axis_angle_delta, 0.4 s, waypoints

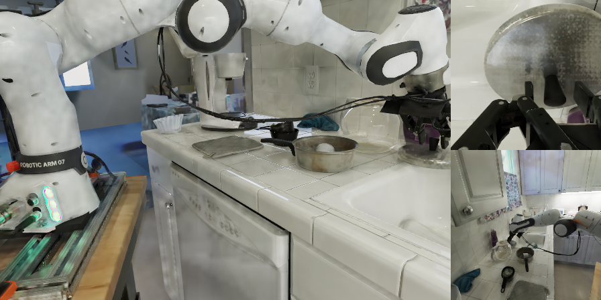R 895 35 49, 40 18 -90, -40 91 1, 49. Camera 277 -643 274, 11 95 -28, 99 -13 -5

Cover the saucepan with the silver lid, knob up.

position: 0.0 0.0 0.0; rotation: 0.81 -0.54 -0.22 0.1; gripper: 5.0
